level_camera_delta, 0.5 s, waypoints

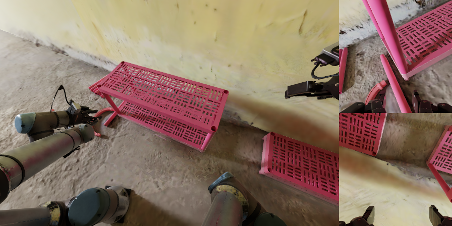R 393 340 265, 6 87 49, -99 0 12, 87. L -463 626 400, 34 75 56, 62 27 -74, 46. Camera 763, -5 84 53, 100 6 0

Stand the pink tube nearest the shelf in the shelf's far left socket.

L496574520490454467499
